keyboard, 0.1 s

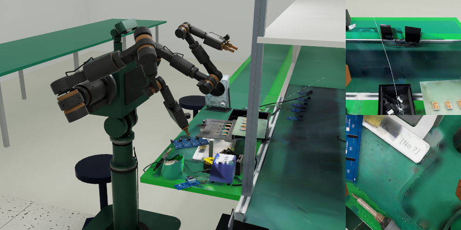R 54 706 1731, 39 90 21, 34 7 -94, 72. L 313 381 2032, 87 37 -32, -34 -1 -94, 72. Camera 857, 0 34 94, 100 0 0

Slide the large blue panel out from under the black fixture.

R> a3 f12 w24 i1
